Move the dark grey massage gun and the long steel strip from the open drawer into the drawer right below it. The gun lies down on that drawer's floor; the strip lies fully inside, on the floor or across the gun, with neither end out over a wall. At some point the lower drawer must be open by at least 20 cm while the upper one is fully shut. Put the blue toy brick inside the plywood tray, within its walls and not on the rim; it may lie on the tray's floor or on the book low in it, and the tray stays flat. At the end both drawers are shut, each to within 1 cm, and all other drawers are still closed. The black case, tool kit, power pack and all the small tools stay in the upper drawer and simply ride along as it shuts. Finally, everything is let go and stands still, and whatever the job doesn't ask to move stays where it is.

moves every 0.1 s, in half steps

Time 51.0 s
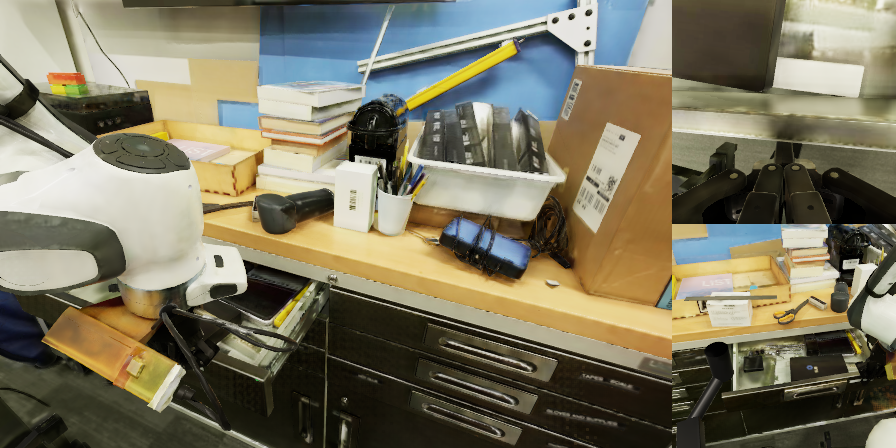C529 R447608332484598515591520465000e404456270

R511514529505504503500
R513508533507504503500
R525502565517508506500
R536500592527512508500
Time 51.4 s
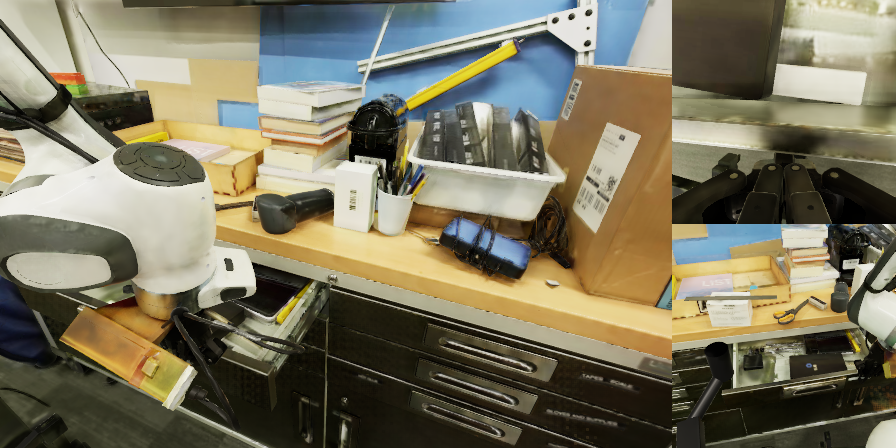C529 R448610337482596519590524464000e408457275

R546498619534514512500
R553498636538514513500
R556496644541514517500
R558496649541514517500
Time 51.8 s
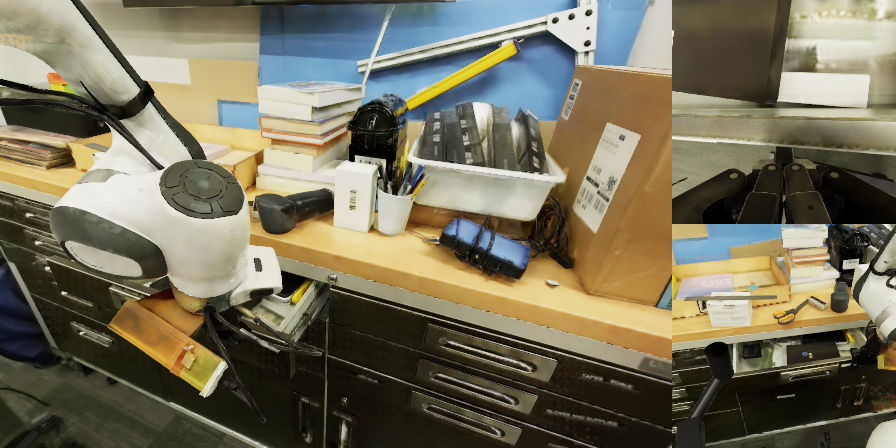C529 R454610353478590537586536464000e414460283

R559496647542514518500
R559496643542516520500
R556496635542516520500
R555498628540514519500
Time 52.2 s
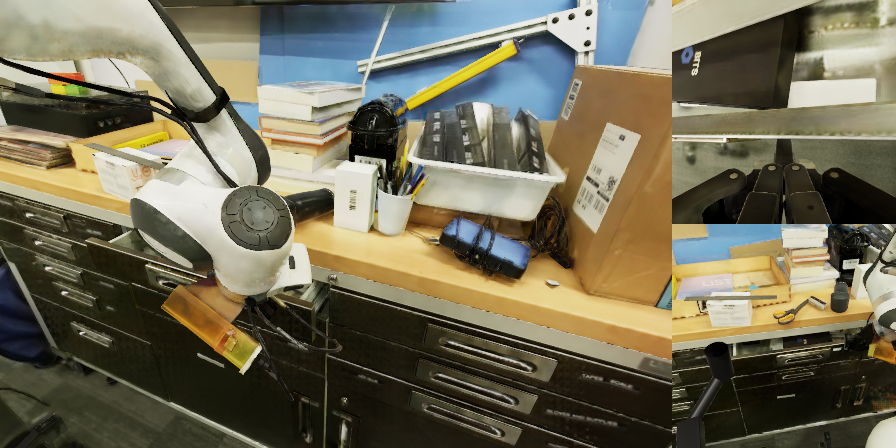C529 R461609372474579555580550467000e422466292

R545500605529512514500
R537500586520508509500
R526500567513506506500
R516498554508504506500
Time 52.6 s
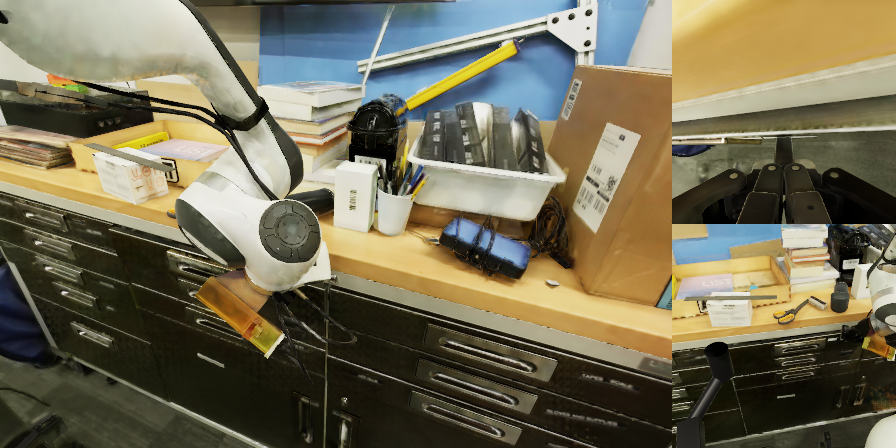C529 R467610383473573562578555470000e427470298

R512498545506504505500
R510498540504504506500
R506498529504506506500
R506494529504506506500
